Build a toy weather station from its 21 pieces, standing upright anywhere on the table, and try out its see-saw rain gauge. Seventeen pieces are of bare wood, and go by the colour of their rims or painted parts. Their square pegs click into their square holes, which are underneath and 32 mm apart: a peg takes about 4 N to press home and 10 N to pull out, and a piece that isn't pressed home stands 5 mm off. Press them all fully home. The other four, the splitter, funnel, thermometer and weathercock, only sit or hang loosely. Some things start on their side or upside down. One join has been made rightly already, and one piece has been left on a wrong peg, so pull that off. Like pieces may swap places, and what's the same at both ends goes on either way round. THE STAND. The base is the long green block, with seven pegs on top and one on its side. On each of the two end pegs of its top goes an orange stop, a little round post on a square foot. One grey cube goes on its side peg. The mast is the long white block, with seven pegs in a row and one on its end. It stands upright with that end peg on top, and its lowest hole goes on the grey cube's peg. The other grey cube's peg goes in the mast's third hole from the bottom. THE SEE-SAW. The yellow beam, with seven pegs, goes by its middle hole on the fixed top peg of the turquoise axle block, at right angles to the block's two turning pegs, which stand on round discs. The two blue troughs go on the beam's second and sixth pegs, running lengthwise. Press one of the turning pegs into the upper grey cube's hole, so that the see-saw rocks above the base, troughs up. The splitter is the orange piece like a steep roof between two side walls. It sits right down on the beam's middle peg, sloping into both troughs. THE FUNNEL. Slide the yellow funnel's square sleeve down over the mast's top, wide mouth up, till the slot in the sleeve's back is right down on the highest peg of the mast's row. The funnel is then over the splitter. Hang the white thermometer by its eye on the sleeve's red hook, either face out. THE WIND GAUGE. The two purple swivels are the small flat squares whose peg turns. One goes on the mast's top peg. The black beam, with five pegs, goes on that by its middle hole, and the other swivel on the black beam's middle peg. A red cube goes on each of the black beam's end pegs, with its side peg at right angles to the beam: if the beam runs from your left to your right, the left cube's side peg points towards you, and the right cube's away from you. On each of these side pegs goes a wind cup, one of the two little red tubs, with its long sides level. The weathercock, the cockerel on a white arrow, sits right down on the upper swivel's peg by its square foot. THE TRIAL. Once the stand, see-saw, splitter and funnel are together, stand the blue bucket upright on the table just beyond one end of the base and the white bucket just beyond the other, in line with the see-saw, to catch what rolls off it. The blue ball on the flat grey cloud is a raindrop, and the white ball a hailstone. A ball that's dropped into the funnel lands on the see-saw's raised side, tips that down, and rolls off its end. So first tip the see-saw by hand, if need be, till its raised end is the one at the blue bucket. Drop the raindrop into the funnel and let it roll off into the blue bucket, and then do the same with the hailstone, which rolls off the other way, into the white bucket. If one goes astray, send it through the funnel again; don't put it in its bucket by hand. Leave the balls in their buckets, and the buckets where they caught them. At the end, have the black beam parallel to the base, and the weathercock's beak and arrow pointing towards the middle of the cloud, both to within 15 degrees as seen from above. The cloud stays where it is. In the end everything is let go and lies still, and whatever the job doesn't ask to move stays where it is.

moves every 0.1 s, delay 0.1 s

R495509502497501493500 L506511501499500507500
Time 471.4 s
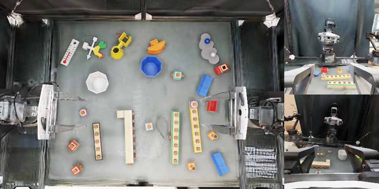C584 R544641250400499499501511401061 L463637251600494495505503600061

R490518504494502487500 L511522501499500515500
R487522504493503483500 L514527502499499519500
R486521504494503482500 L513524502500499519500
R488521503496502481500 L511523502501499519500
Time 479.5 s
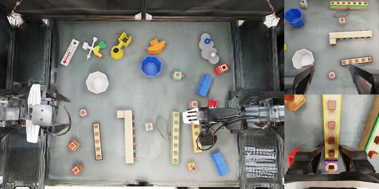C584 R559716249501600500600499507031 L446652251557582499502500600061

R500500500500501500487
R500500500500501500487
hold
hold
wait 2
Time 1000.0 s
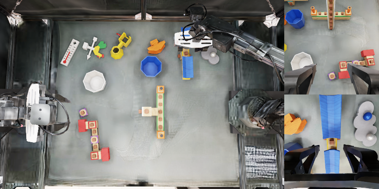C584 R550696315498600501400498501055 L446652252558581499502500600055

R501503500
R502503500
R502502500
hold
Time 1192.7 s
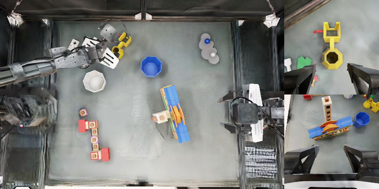C584 R560651251443582501500501400057 L471700317530586540420500561056

R497501498
R497501498
R497501497
R497501497
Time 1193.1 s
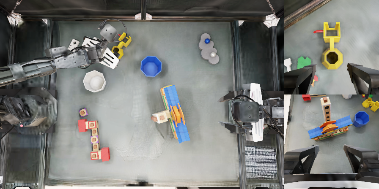C584 R561651251443582501498500400057 L471700317531586540420500561056

R497501497
R498501498
hold
hold
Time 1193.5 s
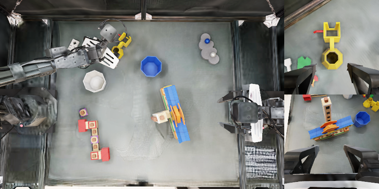C584 R560651251443582501498500400057 L471700317531586540420500560056

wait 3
L502507503
L505514506
L506523510
L508526512
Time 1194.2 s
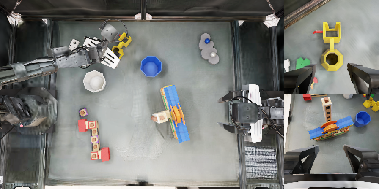C584 R560651250443582500498500400057 L472703318531586540420500560056

L508521511
L507516509
L504509505500500500465
L503504503500500500465
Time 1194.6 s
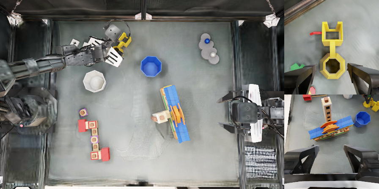C584 R560651250443582500498500400057 L474709320531586540420500560049

L502502501500500500478
L502502501500500500488
L501503501500500500488
L501503501500500500488
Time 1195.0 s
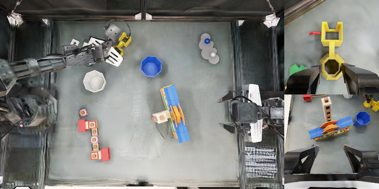C584 R560651250443582500498500400057 L474709321531586541420500560033

L501502501
L500502500
L499503499
L499502500
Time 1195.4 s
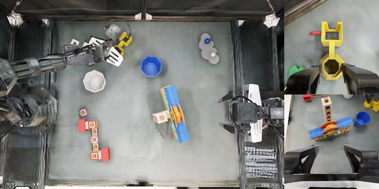C584 R560651250443582500498500400057 L475709321531586541420500560033

L499502499
L499502499
L499502499
L499502499
L499502499
L499502499
L499502499
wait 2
R494499502500502499500 L500492500
R487498505501504497500 L500483500500500499490
R480499509502508495500 L501474498498497499490
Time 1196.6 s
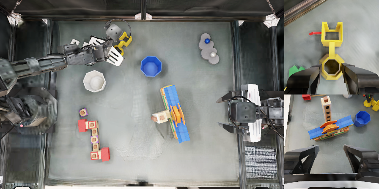C584 R559652251444583501497500400057 L475709321531586540420500560033

R476501511504511494500 L503465497497494498490
R471503515506515492500 L507463493493488496490
R466505518508518491500 L511466488489485496490
R459506523511522491500 L514468482484482495490
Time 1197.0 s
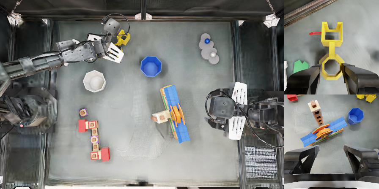C584 R550654255454588514481505402057 L474702320526589537414505550033

R454505526514525492500 L515466479481480494490
R450504527517525495500 L517462477479480493490
R449502527519525497500 L517459477478481492490
R449501527520524501500 L518457476476482491490
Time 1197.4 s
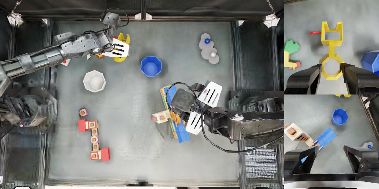C584 R536658263470588536456521413057 L478695314523595524405516528033

R450499527521523503500 L517457477475483490490
R453498526521520506500 L516456478473485489490
R457496524521518508500 L516456478473487489490
R462493520519514509500 L516456477472490488490
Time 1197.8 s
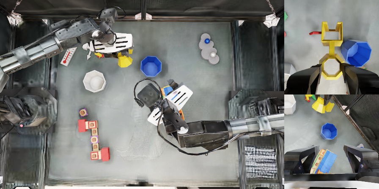C584 R516662274486574565431540440057 L485681305530595496405530495033

R467492517518511510500 L517458475472492487490
R473491514515509510500 L516461477473495487490
R478489513513507509500 L515463479475496487490
R487490512508504507500 L514466481478499488490
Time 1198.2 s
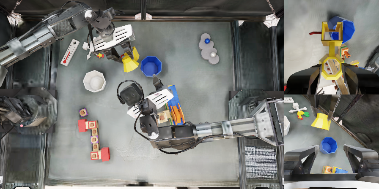C584 R505664279491559580420544458057 L490669297544585469411536474033

R493491513504502505500 L512468482481500489490
R498489510502501504500 L510471485485501489490
R500486509502501504500 L509475487487502490490
R501485507501501504500 L506479491491502492490
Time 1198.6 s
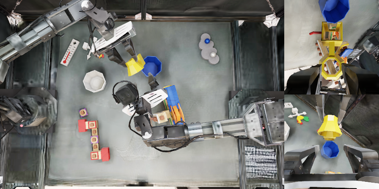C584 R502666281491556583419544461057 L494661292553570452415538463033

R502486505501501504500 L504483493493502494490
R502486505501501504500 L503487495497502495490
R502485505501501504500 L502490496499501496490
R502487504501501503500 L501491498500501497490
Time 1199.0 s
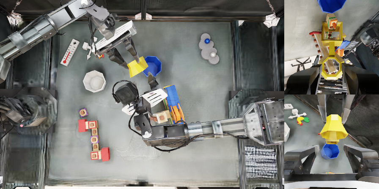C584 R501665282490555583419544461057 L495658290555564447417539461033

R502489503 L501492498
R502493501 L501492497
R501497500 L500492498
L500493499
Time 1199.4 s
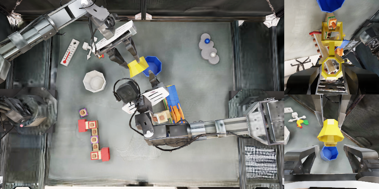C584 R502663283489554583417542462057 L495658290556564447417540461033

L500494499
L500495499
L499496500
L499497499
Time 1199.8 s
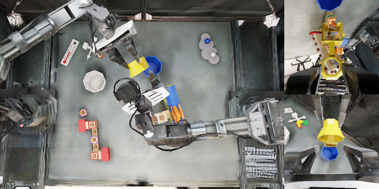C584 R502663283489554583417542462057 L495657290556563446417540461033

L500498499
hold
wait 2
R501506505
R502512509500500499500
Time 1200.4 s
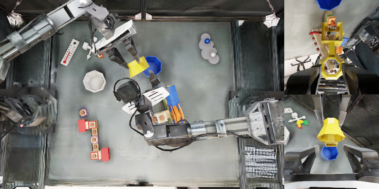C584 R502663283489554583417542462057 L495657290556563446417541461033

R502518515
R501520520
R499518520500500499500
R498517519500500500500
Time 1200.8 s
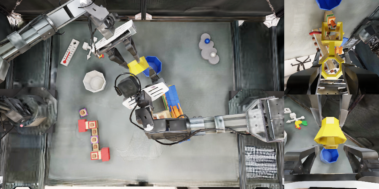C584 R502666288489554583417541462057 L495656290556563446417541461033

R498514513
R498512510
R499510505500500498469
R500508503500500498469
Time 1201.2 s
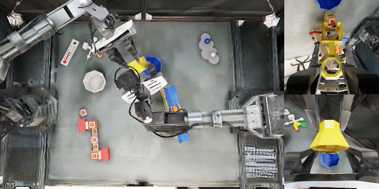C584 R501668292488554583416539462051 L495656290556563446417541461033

R500507502500500499482
R501507502500500499483
R501507502501500498483
R501507502
R501506502
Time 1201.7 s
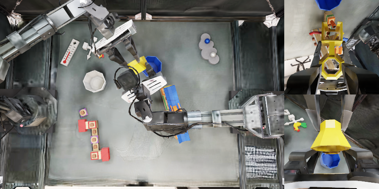C584 R500668292488554584416539462044 L495657290556563446417541461033

R501505501
R502505500
R501505500
R501505500
